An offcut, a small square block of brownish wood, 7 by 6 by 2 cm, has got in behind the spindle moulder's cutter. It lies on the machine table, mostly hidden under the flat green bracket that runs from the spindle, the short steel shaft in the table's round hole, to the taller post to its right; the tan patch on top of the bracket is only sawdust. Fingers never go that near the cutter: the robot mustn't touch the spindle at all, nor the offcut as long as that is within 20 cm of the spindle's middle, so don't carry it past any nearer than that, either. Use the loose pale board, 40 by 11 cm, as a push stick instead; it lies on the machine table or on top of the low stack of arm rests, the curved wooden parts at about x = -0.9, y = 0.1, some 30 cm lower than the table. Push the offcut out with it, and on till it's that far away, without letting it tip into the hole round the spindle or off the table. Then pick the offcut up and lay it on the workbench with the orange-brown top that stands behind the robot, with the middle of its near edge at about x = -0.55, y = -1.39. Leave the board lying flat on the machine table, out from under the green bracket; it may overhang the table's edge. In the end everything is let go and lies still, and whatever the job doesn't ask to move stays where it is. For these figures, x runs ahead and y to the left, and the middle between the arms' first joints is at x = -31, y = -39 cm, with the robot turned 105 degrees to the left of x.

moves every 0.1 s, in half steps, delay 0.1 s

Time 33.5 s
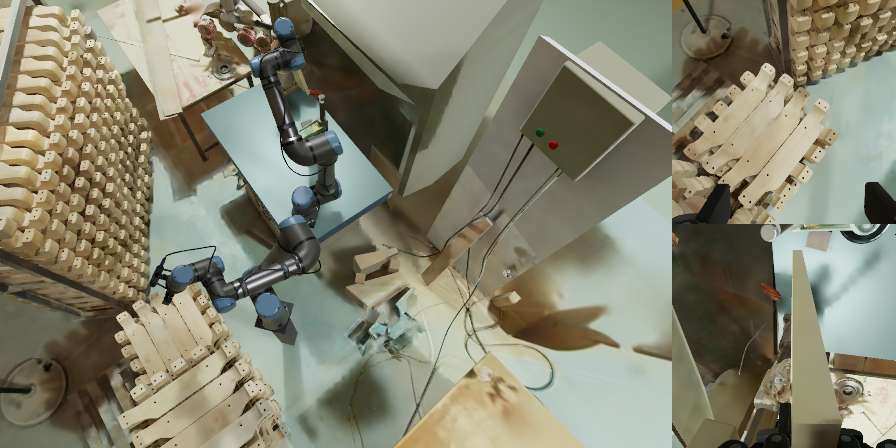C567 R441865632496586551417526450020 L323926358452587509525504597088

R497466555502528499490
R498486524502512499490
hold
hold
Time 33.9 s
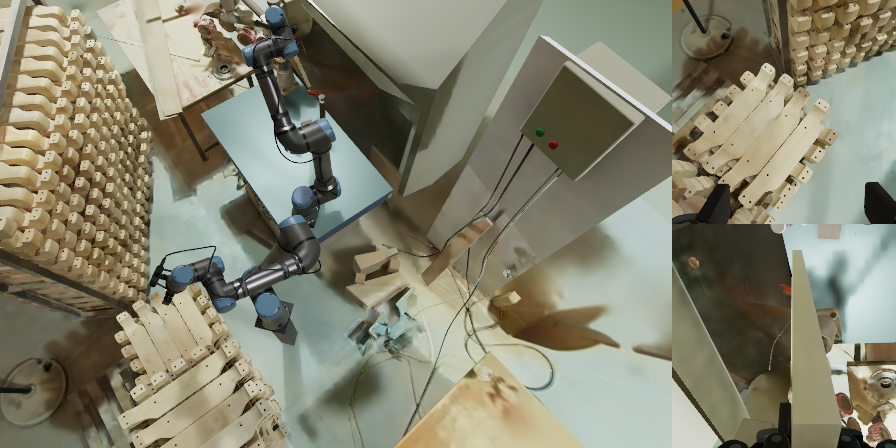C567 R440860640505586551410527464020 L323926358452587509525504597088

R498496501
R498496501
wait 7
R500506504
R497524516498504501490
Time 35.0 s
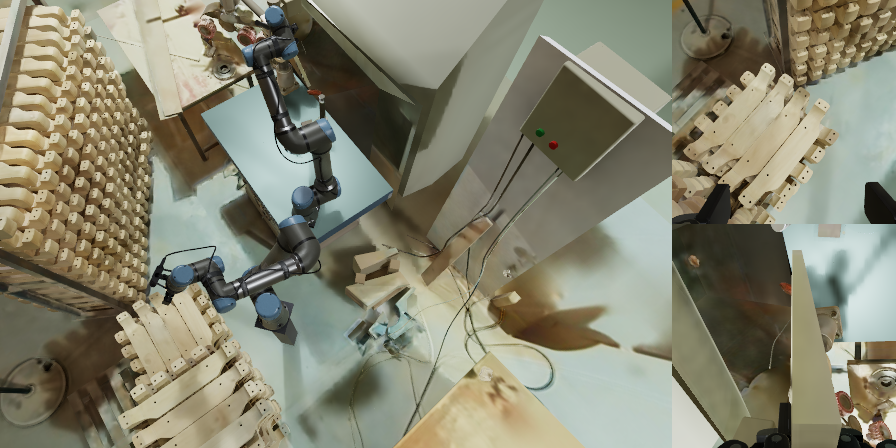C567 R440859640505585552410527464020 L323926358452587509525504597088

R495550532498508501490
R496578546498512501490
R497606555498516501490
R502628555498520501490
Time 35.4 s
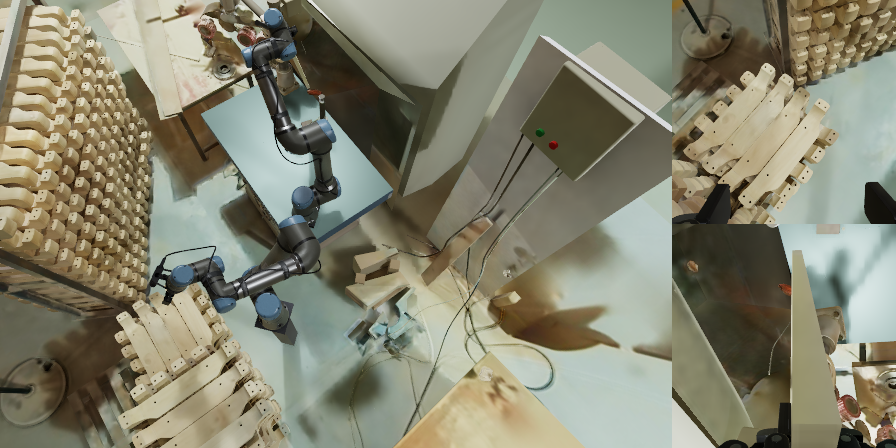C567 R439870646507586551409526469020 L323926358452587509525504597088

R505648552498522501490
R511664545500522500490
R518676532500522500490
R525680516500522500490
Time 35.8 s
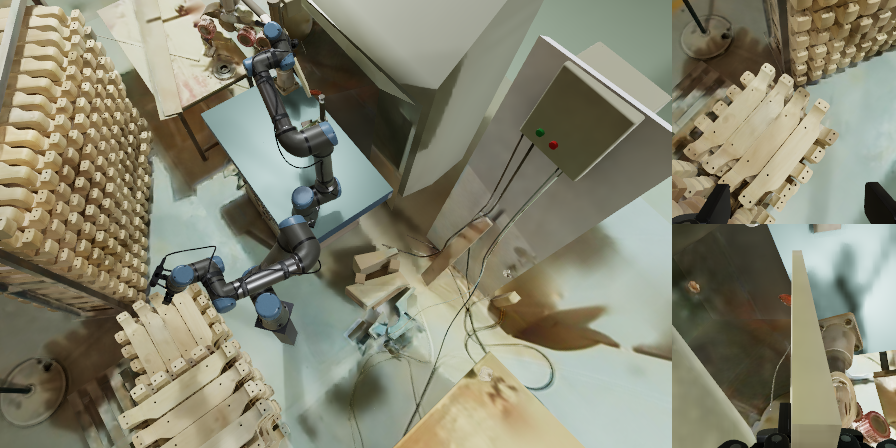C567 R439897656513586549405525481020 L323926358452587509525504597088

R531678503499522498490
R533668492500520500490
R534648483500518500490
R532626477500514500490
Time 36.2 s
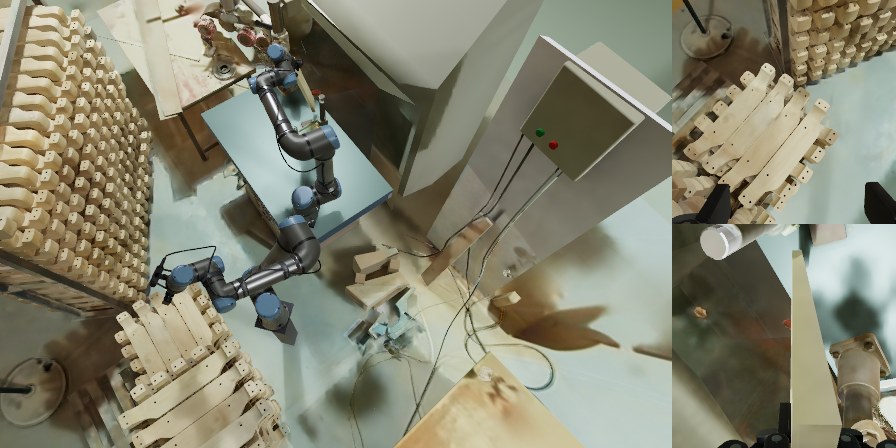C567 R444929657520586546404526494020 L323926358452587509525504597088

R528594479500512500490
R520558484500508500490
R512524491
R506506498
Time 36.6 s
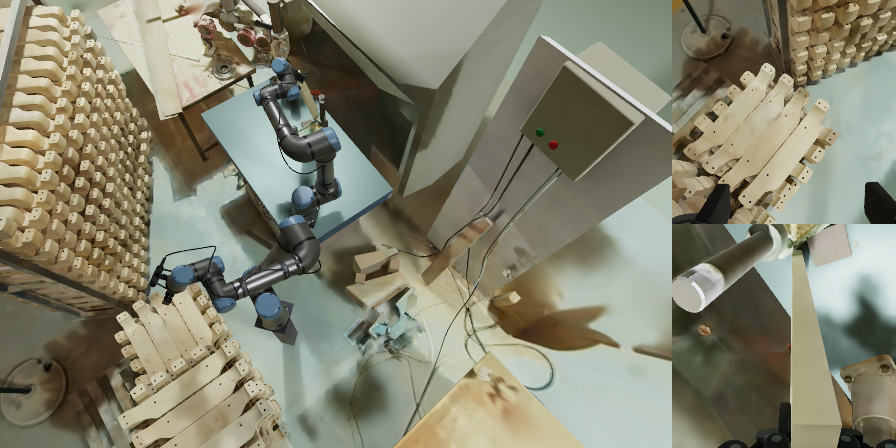C567 R448945653523586545403526500020 L323926358452587509525504597088

hold
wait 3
R493508492
R484514487
R477518483
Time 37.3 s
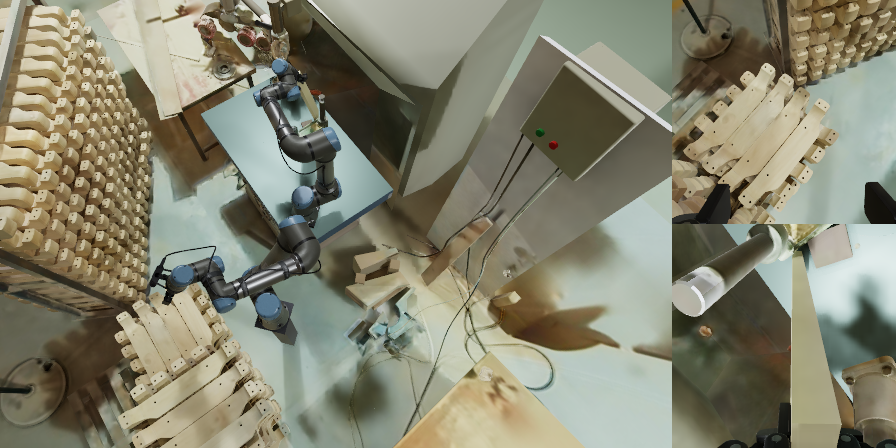C567 R448946653523586545403526500020 L323926358452587509525504597088

R477514485501498497490
R473508487
R470502488
R468500489
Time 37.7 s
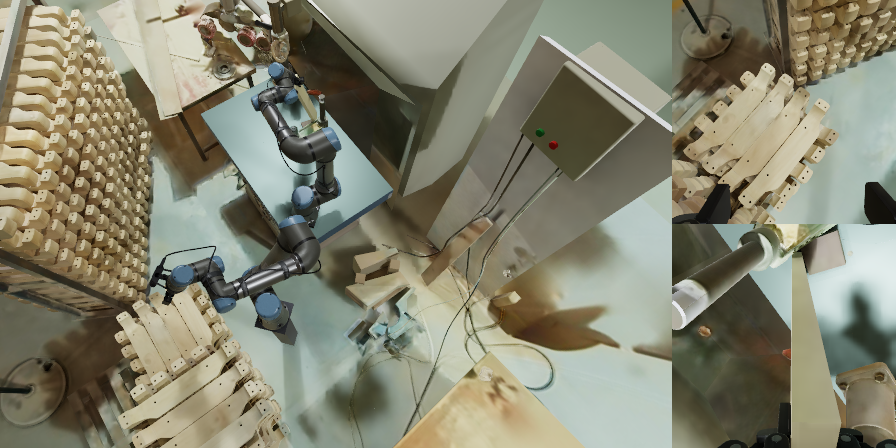C567 R444949650524586545404527500020 L323926358452587509525504597088

R468500489
R468498489
R467498487
R467498487
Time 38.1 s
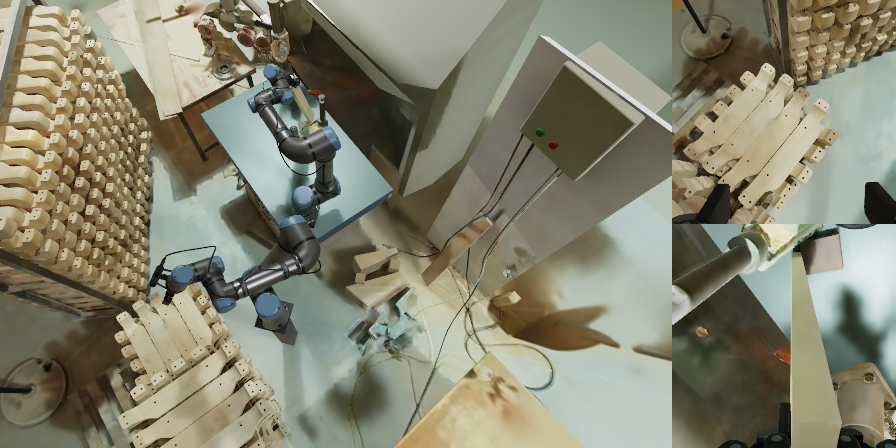C567 R438949648524586545404527500020 L323926358452587509525504597088

R468498489
R478500493
R478500493
R474498495
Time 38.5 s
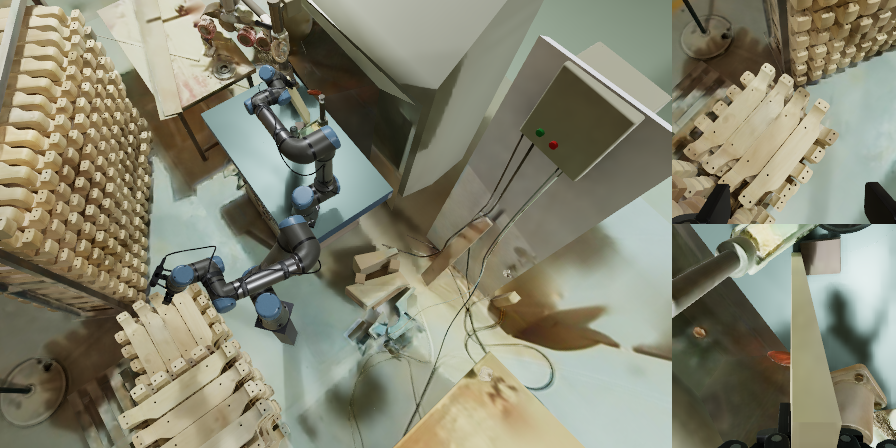C567 R434949647524586545404527500020 L323926358452587509525504597088

R466498494
R464498495
R464500495
R464500495
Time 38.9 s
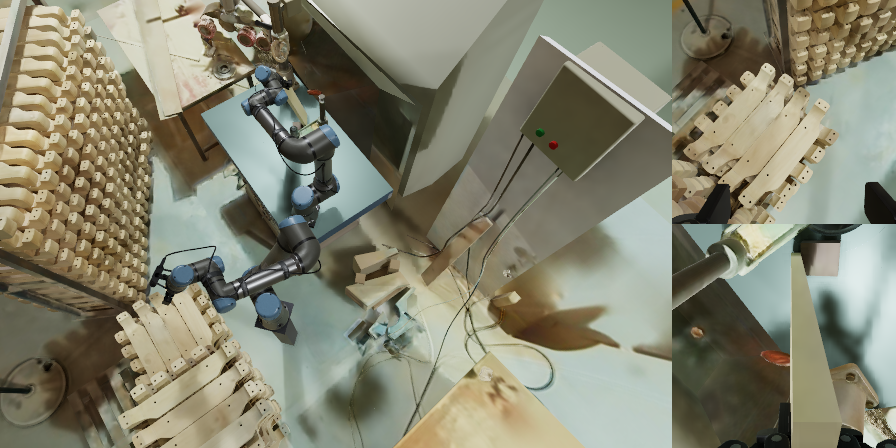C567 R428949645524586545404527500020 L323926358452587509525504597088

R466500496
R466500496
R477500496
R475500497
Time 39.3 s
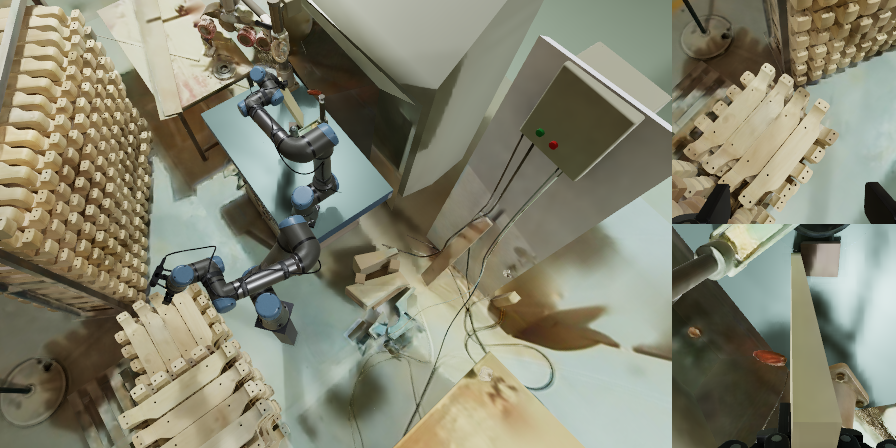C567 R423949644524586545404527500020 L323926358452587509525504597088

R473500495
R464500495
R466498494
R466498496
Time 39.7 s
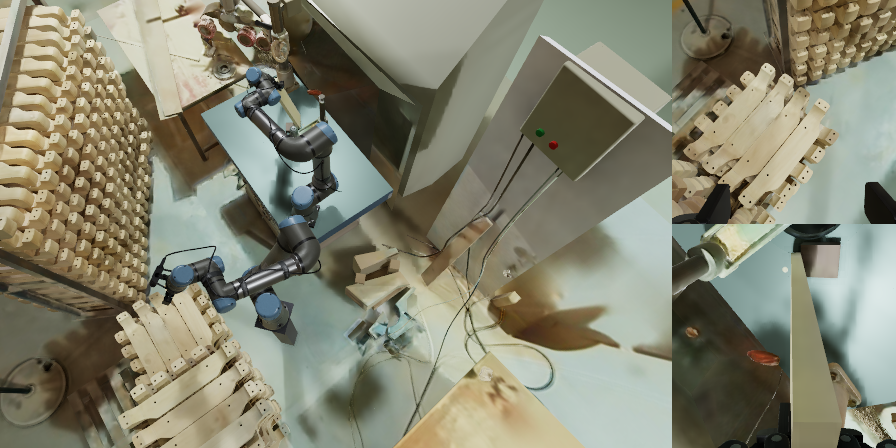C567 R418949643524586545404527500020 L323926358452587509525504597088

R466500496
R464500496
R464500495
R475500497
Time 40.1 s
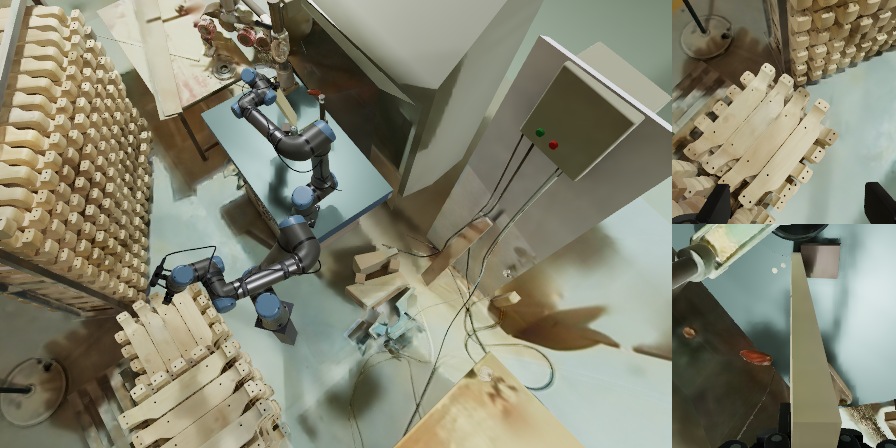C567 R412949643524586545404527500020 L323926358452587509525504597088

R477500496
R473500497
R464500495
R464500495
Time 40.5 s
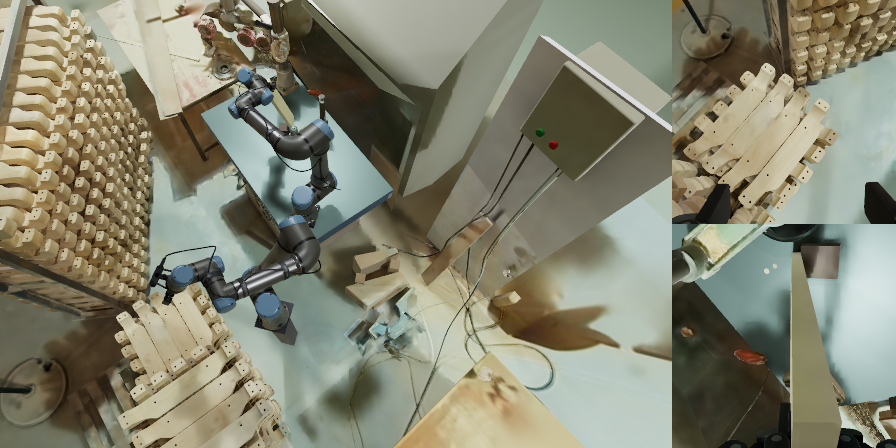C567 R407949642524586545404527500020 L323926358452587509525504597088

R466500494
R466500494
R466500494
R466500494
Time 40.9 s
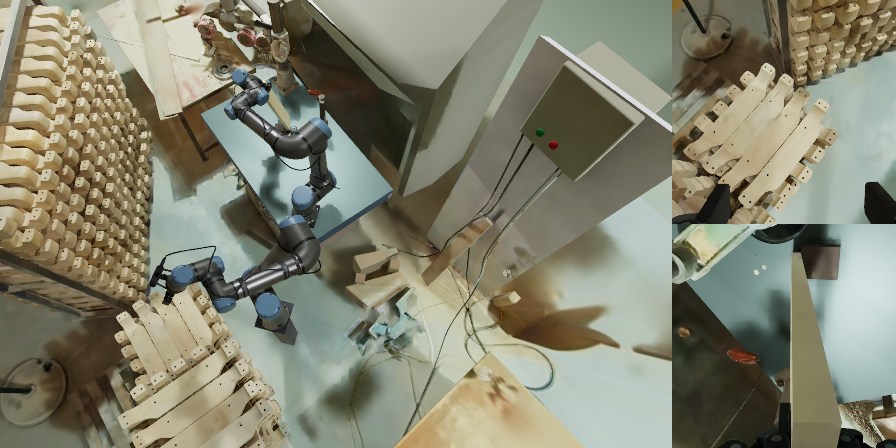C567 R401949641524586545404527500020 L323926358452587509525504597088

R475500497
R475500497
R473500497
R466500494
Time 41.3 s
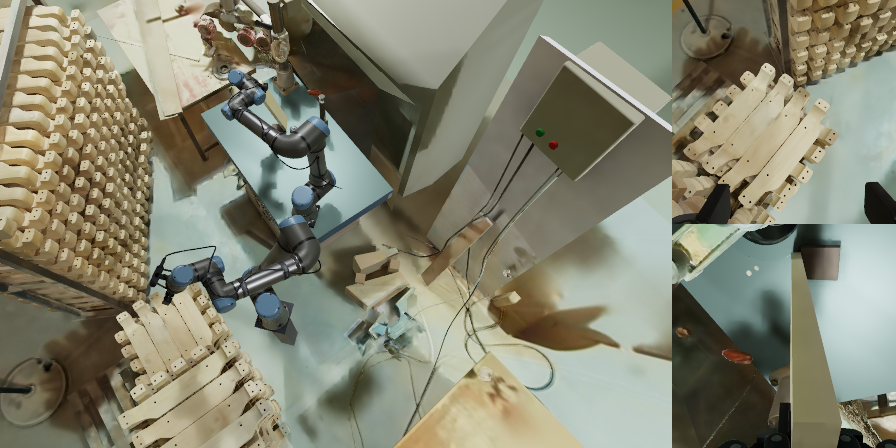C567 R397949640524586545404527500020 L323926358452587509525504597088

R466500494
R464500495
R464500495
R466500494
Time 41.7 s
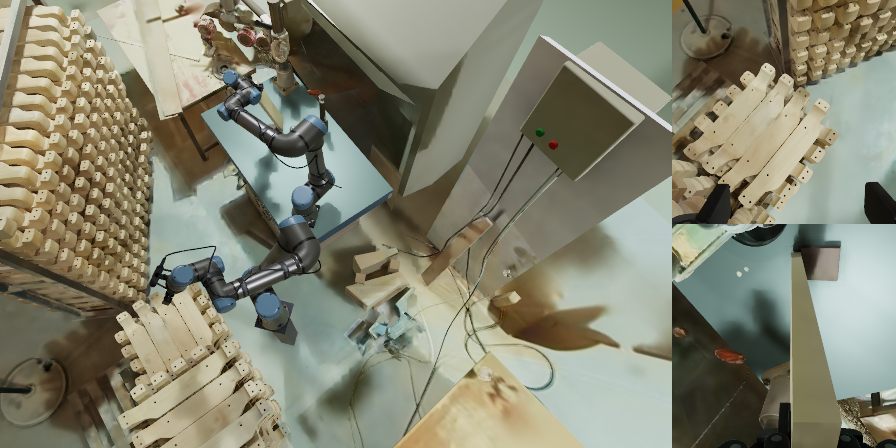C567 R391949639524586545404527500020 L323926358452587509525504597088

R466500494
R475500497
R475500497
R474500495
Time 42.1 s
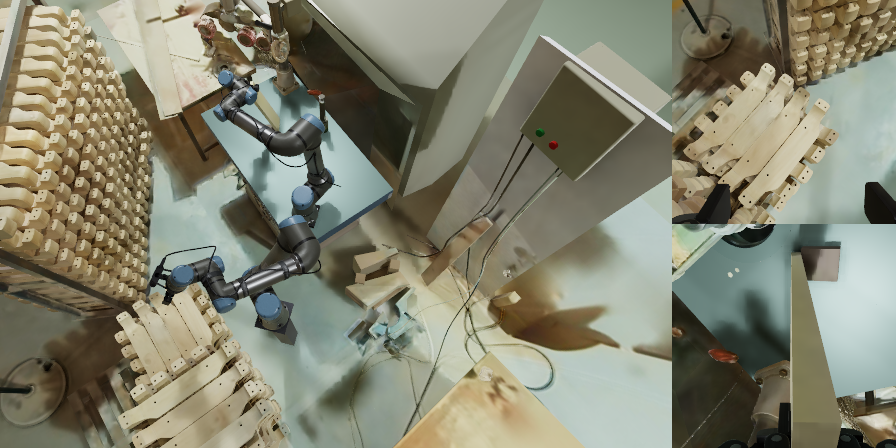C567 R386949638524586545404527500020 L323926358452587509525504597088

R466500494
R466500494
R464500495
R466500494
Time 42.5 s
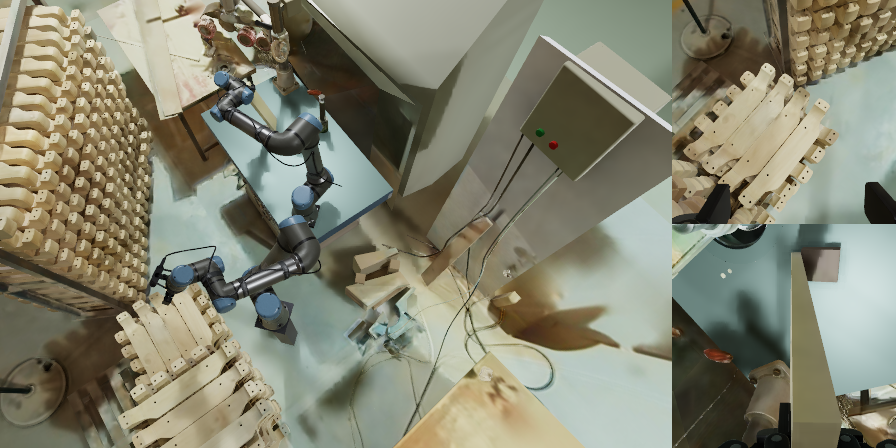C567 R380949637524586545404527500020 L323926358452587509525504597088

R466500494
R466500494
R475500497
R475500497
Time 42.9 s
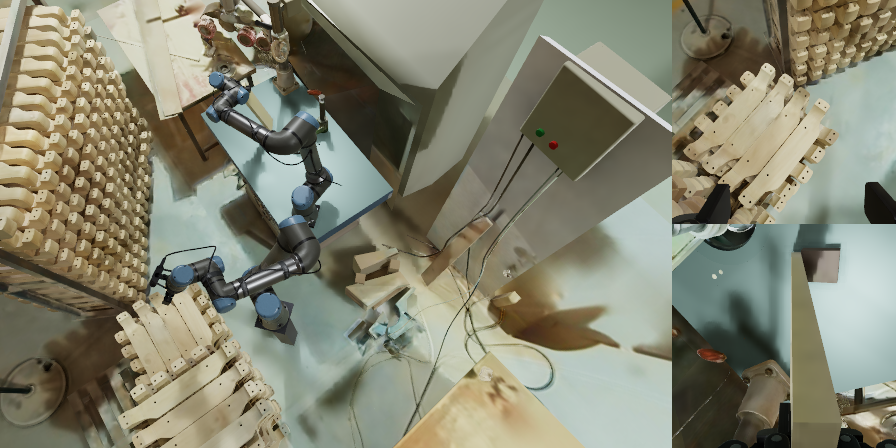C567 R375949636524586545404527500020 L323926358452587509525504597088

R473500495
R464500495
R466502494
R466502494
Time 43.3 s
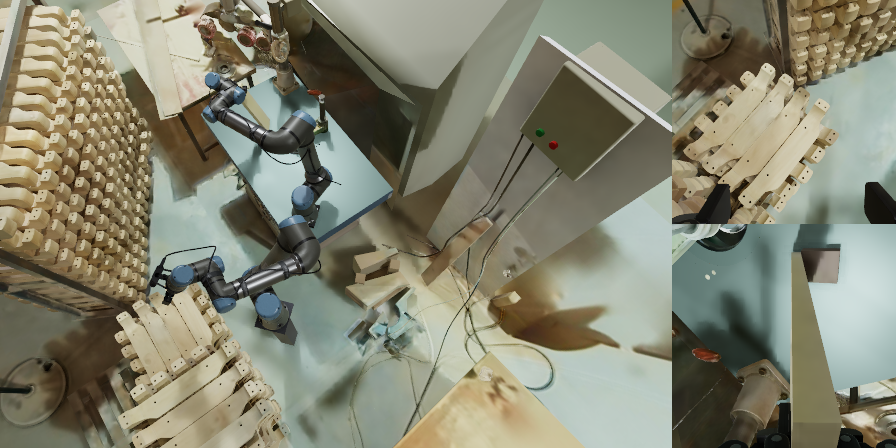C567 R370949635524586545404527500020 L323926358452587509525504597088

R466500494
R466500494
R466500494
R474502495
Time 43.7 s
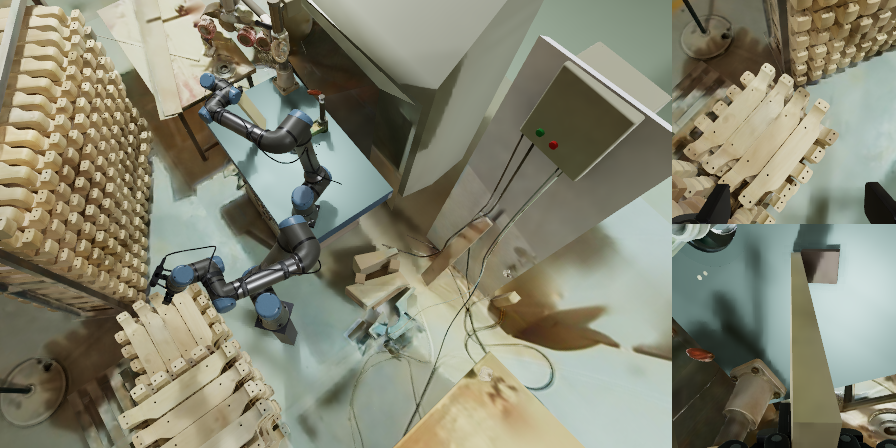C567 R364949634524586545404527500020 L323926358452587509525504597088

R486500497
hold
R501464497
R503426497499500498490
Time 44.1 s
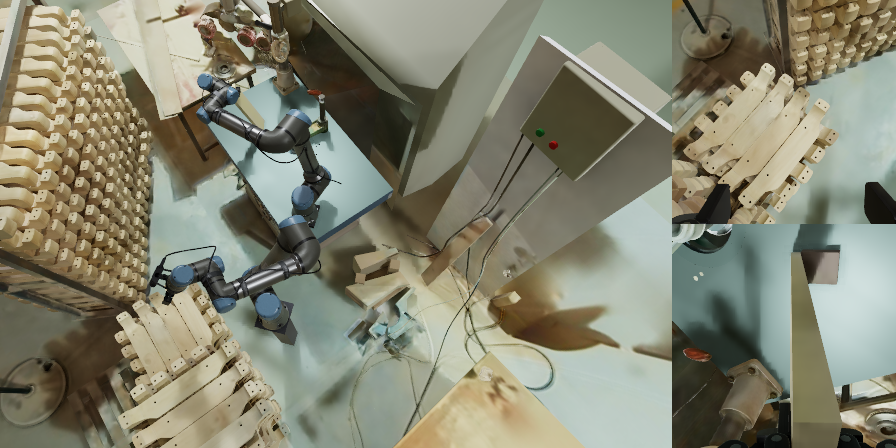C567 R362948634524586545404527500020 L323926358452587509525504597088

R493412488499492487490
R481426477497486475490
R472444470497482469490
R470442471497484469490
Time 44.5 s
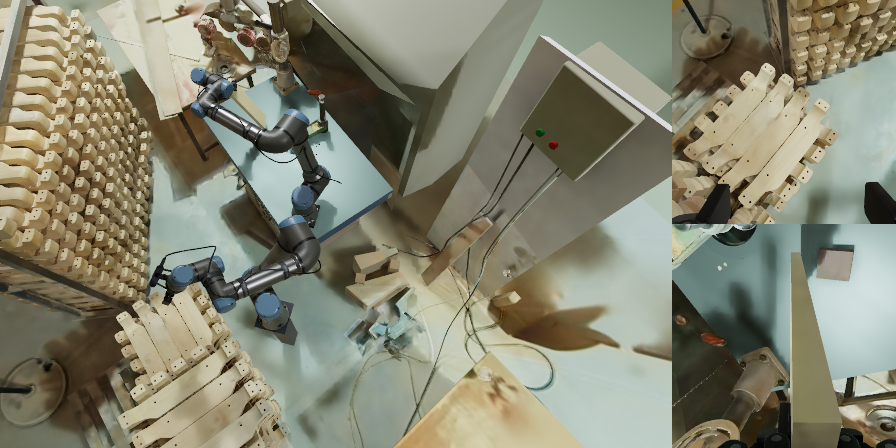C567 R361935631530584546407536494020 L323926358452587509525504597088

R472442472497484469490
R470440471496482467490
R472442472496482467490
R470444471497482469490
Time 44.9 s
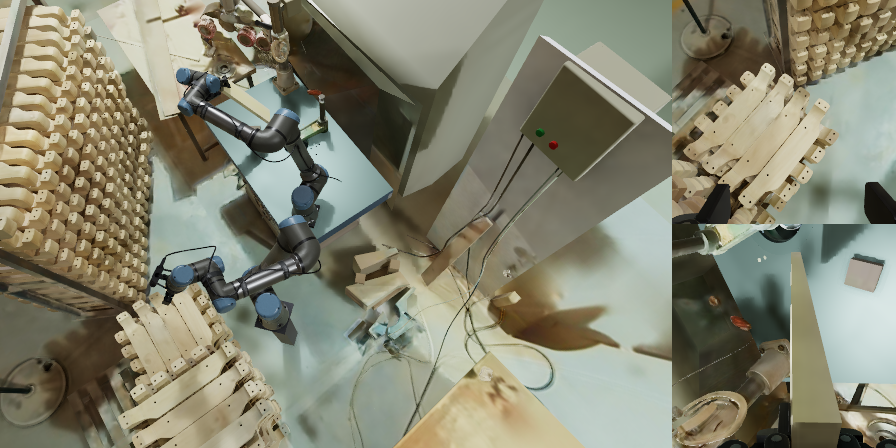C567 R356924626541578548417554484020 L323926358452587509525504597088

R480466482497490482490
R490486491499496492490
hold
hold
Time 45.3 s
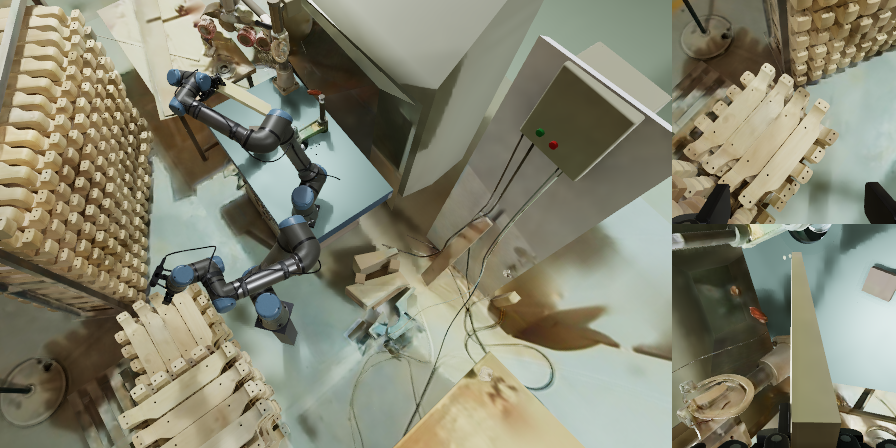C567 R353918623546574549424562479020 L323926358452587509525504597088

hold
hold
R488522496500500496490
R454580481498500484490
R417664457501500468490
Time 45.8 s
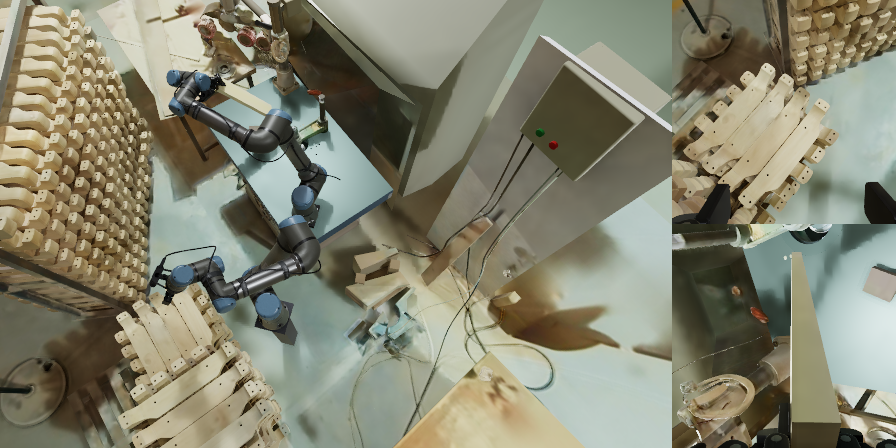C567 R351920623548573549426563479020 L323926358452587509525504597088

R391742426503498452490
R391792398511496440490
R434698427508496459490
R452704413513492455490
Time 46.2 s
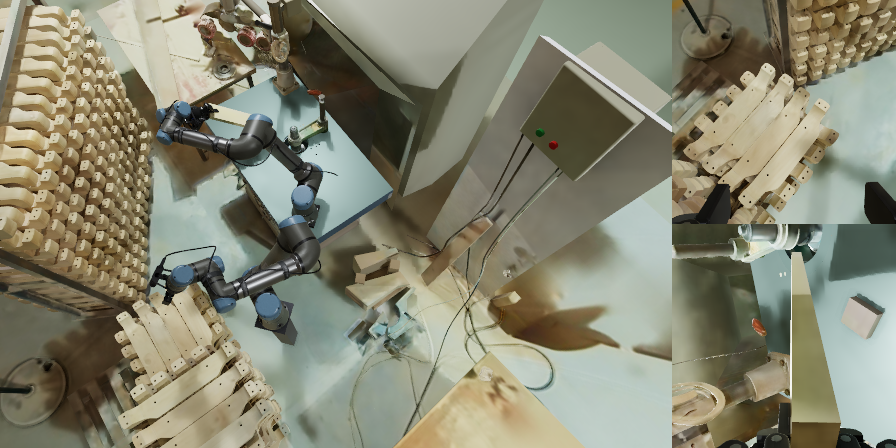C567 R334962609566554552447583481020 L323926358452587509525504597088

R468726394519486448490
R472700404519486454490
R496676410520482458490
R512672408523478455490
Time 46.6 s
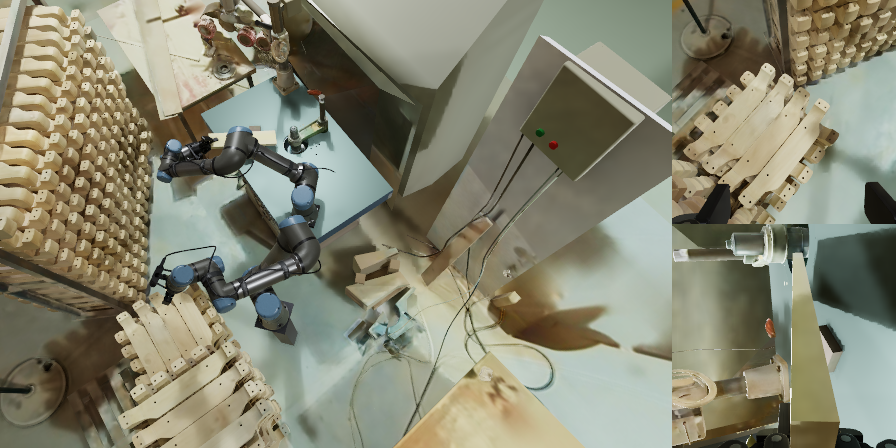C567 R328998593573529562473596487020 L323926358452587509525504597088

R526708383529472446490
R530650416525474458490
R526590450516482475490
R513538478507492489490
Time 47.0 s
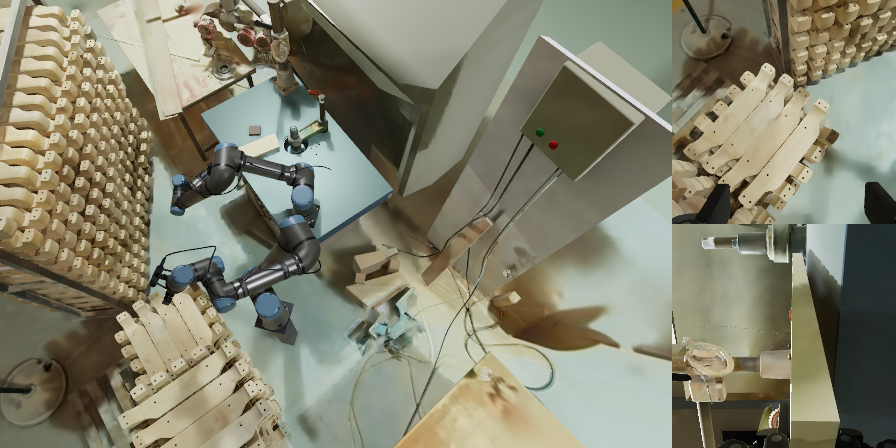C567 R331999577566498575502600501020 L323926358452587509525504597088

R506508493
hold
hold
hold
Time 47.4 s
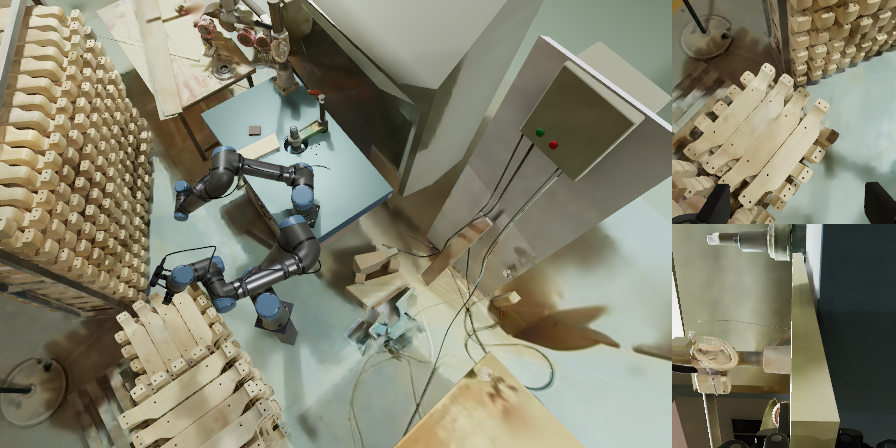C567 R333999575565495576504600502020 L323926358452587509525504597088

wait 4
R500500500500500500540
R500500500500500500540
R499500498500500500540
R499502498500500500540
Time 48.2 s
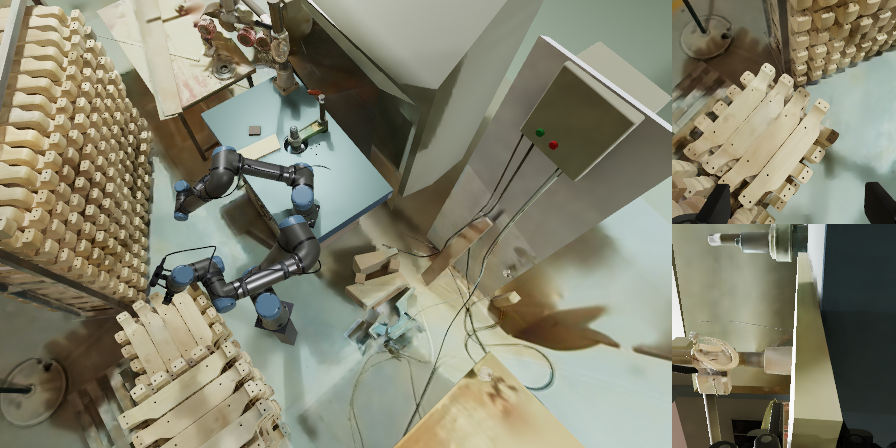C567 R333999575565495576505600502035 L323926358452587509525504597088

R499502498500500500540
R498502501500500500535
R482486486500500500523
R466472472500500500511
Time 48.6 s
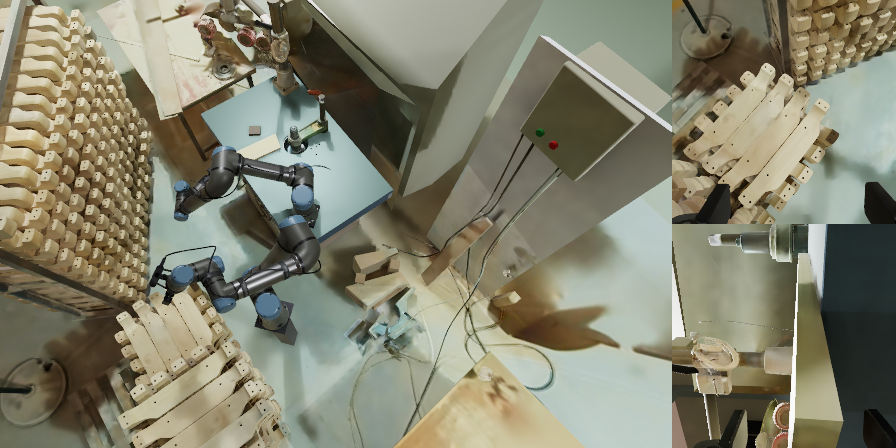C567 R332999575565495576505600502082 L323926358452587509525504597088

R447456456
R441452452
R450424459487494505500
R465402470472490511500
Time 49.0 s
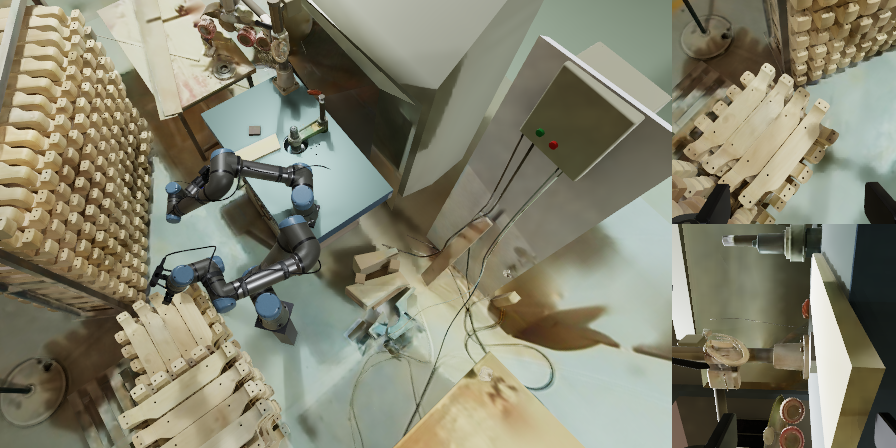C567 R323999567564496576505600502088 L323926358452587509525504597088

R489378493461486515500
R503376507461486515500
R530384529463486514500
R545392539463486514500
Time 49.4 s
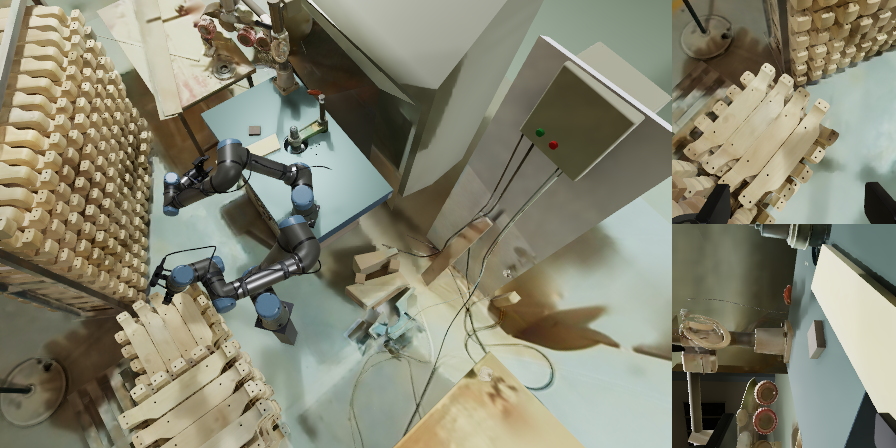C567 R322999566557519580497598479088 L323926358452587509525504597088

R535436531476490509500
R514472514489496504500
R499504503
R501504502
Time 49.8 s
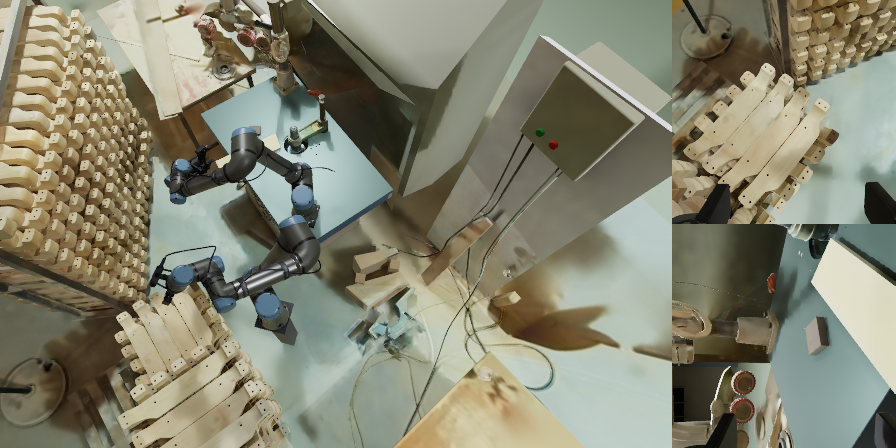C567 R327989570552533579494594466088 L323926358452587509525504597088

R501504502
R499504503
R499504503
R499504503
R499504503
R499504503
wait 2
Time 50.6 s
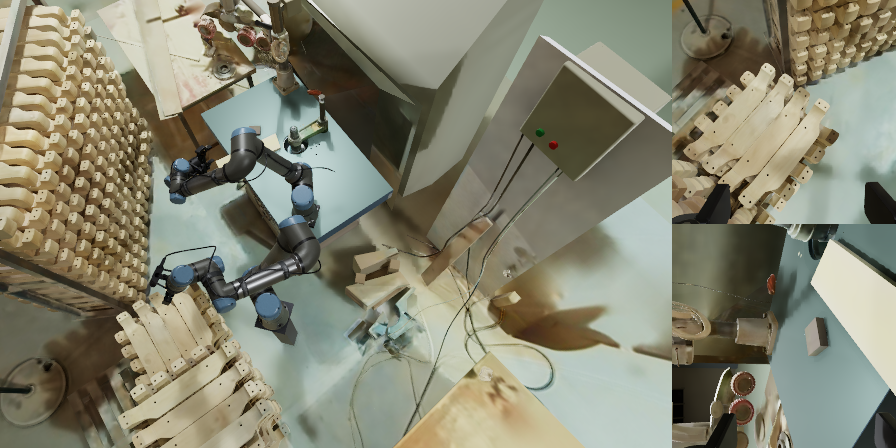C567 R327990570552533579494594466088 L323926358452587509525504597088

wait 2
R503502501
R509504507495502498500
R519510516490506497500
R529514525485510495500
R538518533481514494500
R545522541474516493500
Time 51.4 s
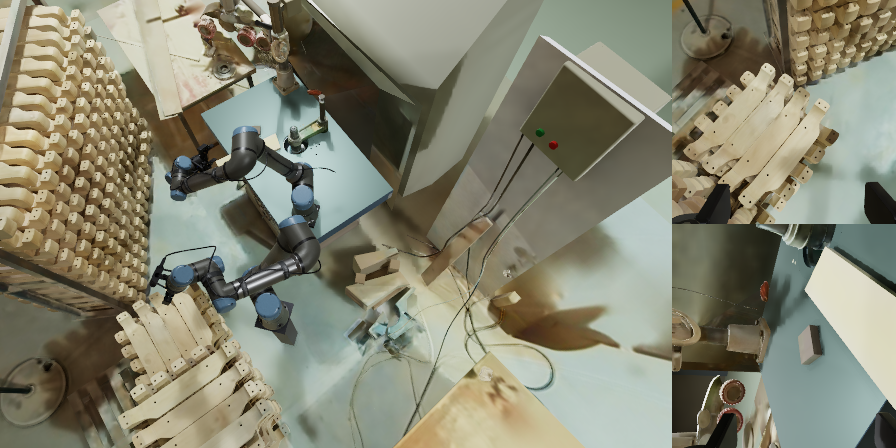C567 R330992574556536574494591460088 L323926358452587509525504597088

R552526547468516495500
R557530549464516496500
R560532550460516500500
R559534553456516502500
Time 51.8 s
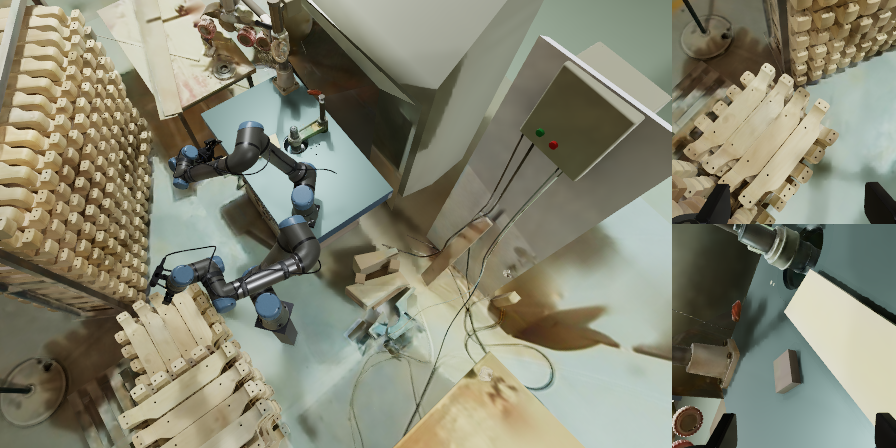C567 R339998582564548560492582443088 L323926358452587509525504597088

R557536553453514505500
R557538553452510508500
R555536556451506512500
R552534557451504517500
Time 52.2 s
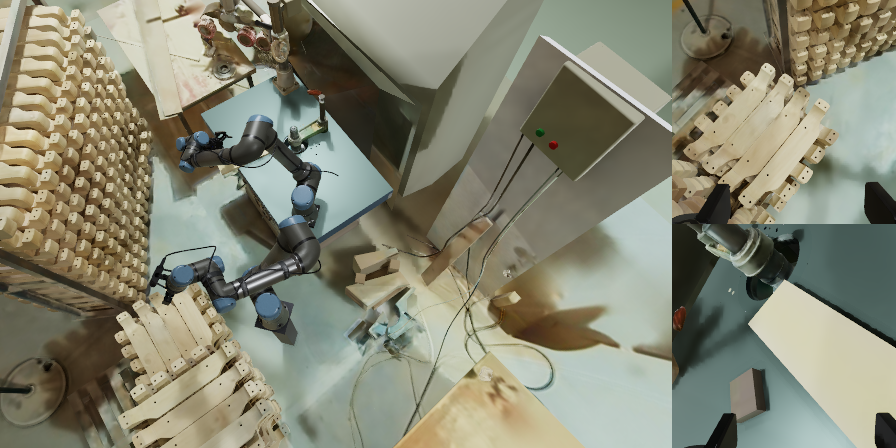C567 R350999592566565537484561422088 L323926358452587509525504597088

R546530559453500522500
R544526560454496526500
R541520563460492530500
R538516565463490531500
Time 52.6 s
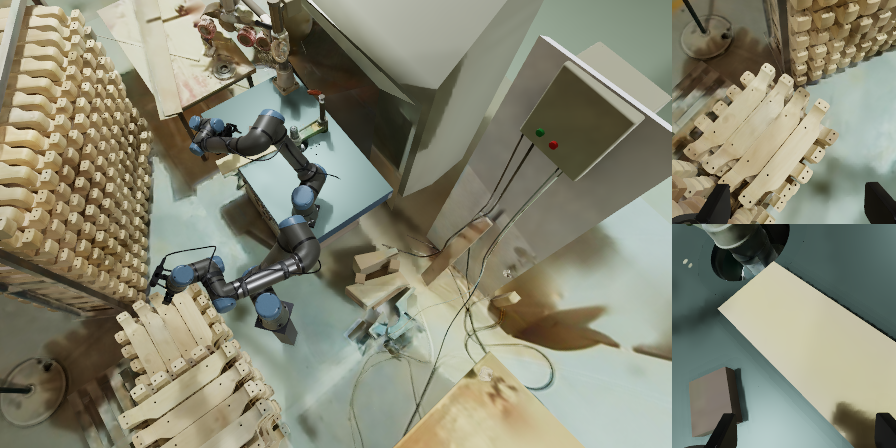C567 R358999603556581515478533408088 L323926358452587509525504597088

R536510566468486534500
R534504566473484536500
R534498566478482538500
R531494565484480536500
